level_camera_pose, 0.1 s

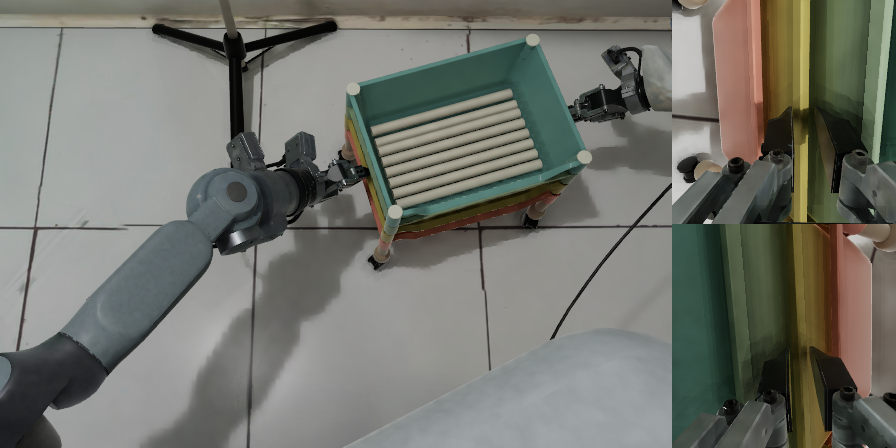R 346 994 475, -75 66 -1, 64 74 19, 14. L 46 995 384, 64 66 40, 65 -74 18, 15. Camera 1197, 0 96 29, 100 0 0
R587749369425566499564574519014 L512749346564566540565426518015

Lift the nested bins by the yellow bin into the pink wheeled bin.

R589747369424565499564575519024 L509747345564566540565426519024
